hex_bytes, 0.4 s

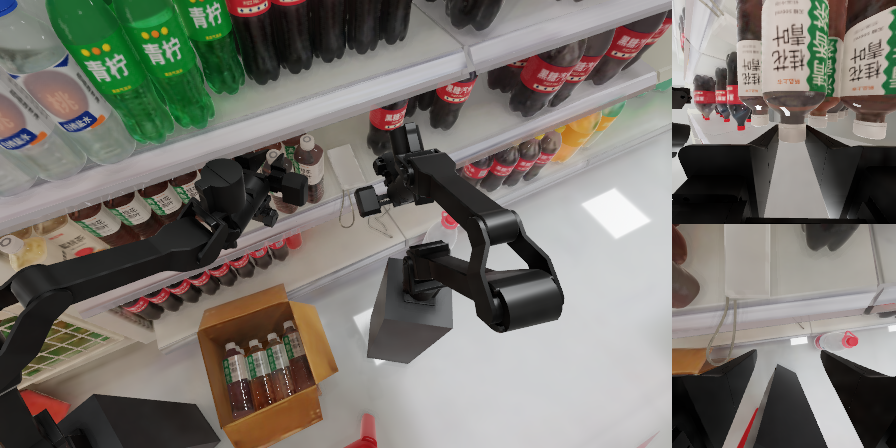R 121 652 446, -12 91 40, 95 0 30, 74. L -125 494 443, 29 19 94, -95 -3 30, 25. Camera 1083, -1 86 50, 100 1 0

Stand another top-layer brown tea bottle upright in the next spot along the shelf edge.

80080080080080080023C80A8077FF800800800189
